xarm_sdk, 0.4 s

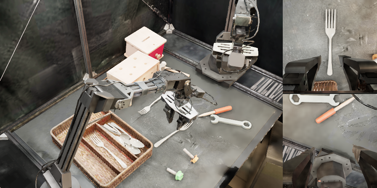R -134 -231 224, 1 -1 -100, 86 51 0, 59. L -65 -7 62, 0 2 -100, -99 15 0, 35. Camera -464 611 917, 49 -53 -69, -74 -67 0
right.set_servo_cartesian([-134.0, -231.2, 224.0, 179.9, 0.8, 120.6])
right.set_gripper_position(839)
left.set_servo_cartesian([-65.3, -7.1, 61.9, 179.8, 0.9, -98.9])
left.set_gripper_position(496)

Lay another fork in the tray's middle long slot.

right.set_servo_cartesian([-133.9, -230.9, 224.2, 179.9, 0.8, 120.6])
right.set_gripper_position(844)
left.set_servo_cartesian([-64.7, -4.4, 29.3, 179.8, 0.9, -98.6])
left.set_gripper_position(511)
